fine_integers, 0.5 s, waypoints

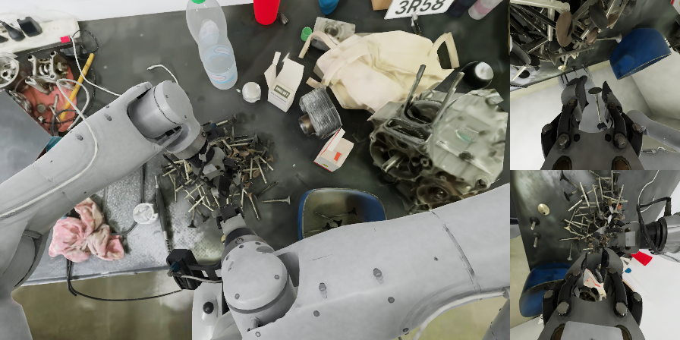R 299 28 221, 45 24 -86, 83 24 50, 24. L 362 19 130, -53 -44 -72, 20 -89 40, 24. Camera 289 -30 755, 17 -1 -99, -10 -99 -1
29921,2781,22102,16696,22770,6931,2383,36220,1896,13015,25547,920,-8077,2368

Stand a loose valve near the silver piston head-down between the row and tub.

32076,2366,19006,16847,22890,6941,2408,36087,2047,12909,25524,1115,-8207,0
